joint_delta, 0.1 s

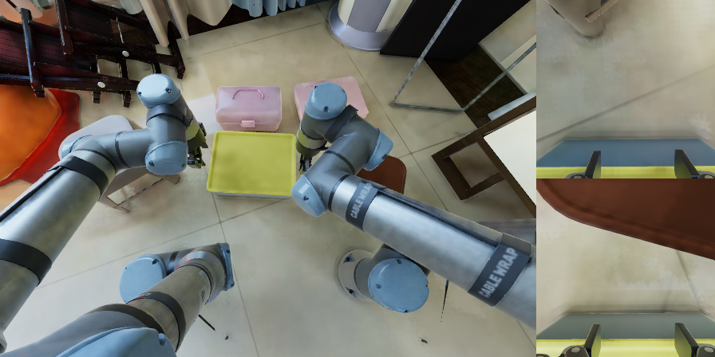R joints -42 -85 -129 -56 90 140, 359 -103 117, 1 0 -100, -100 5 -1, 63. L joints -80 -80 -133 -57 90 282, 375 233 116, 0 0 -100, 100 -4 0, 63. Camera 79 7 766, 31 1 -95, 1 -100 0

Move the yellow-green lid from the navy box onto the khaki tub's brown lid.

R500496497506500500501 L500496497506500500499
